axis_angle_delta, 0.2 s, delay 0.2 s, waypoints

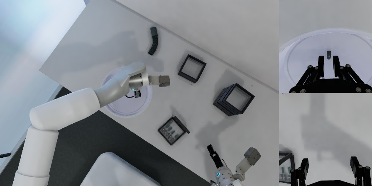R 469 -225 98, 36 12 -93, -30 -92 -24, 72. L 534 192 25, 1 0 -100, -76 -65 0, 16. Camera 397 95 1158, 11 7 -99, 53 -85 0

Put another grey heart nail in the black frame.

right position: 0.0 0.0 0.0; rotation: -0.30 0.68 -0.67 0.2
left position: -0.2 -0.1 -1.7; rotation: 0.07 0.34 -0.94 0.9; gripper: 1.6
